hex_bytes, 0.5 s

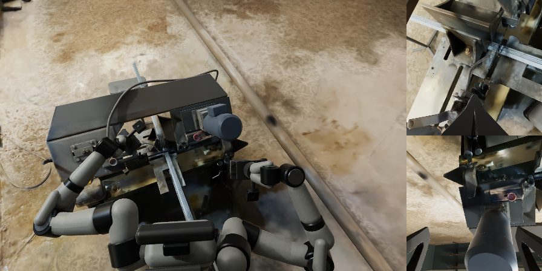R 170 826 398, -8 82 56, -100 -3 -9, 89. L -291 927 566, 26 82 51, 70 21 -68, 0. Camera 1725, 1 84 55, 100 -1 0

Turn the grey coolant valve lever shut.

80080080080080080001E62956F6BA8B174EB97FFF
